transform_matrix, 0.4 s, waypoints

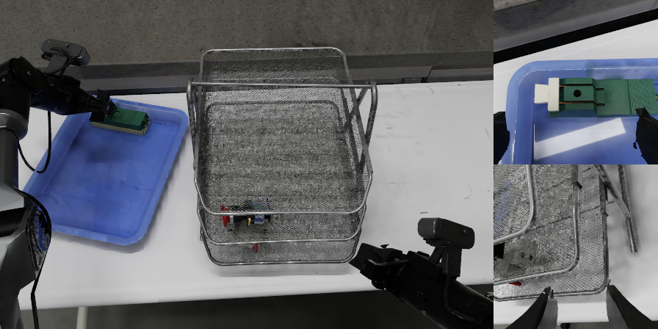R 271 -142 124, 72 39 -57, 2 -84 -55, 36. L 615 340 98, 55 -19 -81, -31 -95 1, 87. Camera 8 55 735, 58 -2 -82, -4 -100 0
right matrix: 0.695 0.022 0.719 0.271 -0.381 -0.836 0.394 -0.142 0.610 -0.548 -0.573 0.124; gripper: 0.036
left matrix: 0.773 -0.311 0.553 0.615 -0.250 -0.950 -0.185 0.340 0.583 0.005 -0.812 0.098; gripper: 0.087

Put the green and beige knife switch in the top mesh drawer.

right matrix: 0.674 0.078 0.734 0.273 -0.343 -0.848 0.405 -0.138 0.654 -0.525 -0.545 0.132
left matrix: 0.742 -0.275 0.612 0.626 -0.225 -0.961 -0.158 0.352 0.632 -0.020 -0.775 0.113
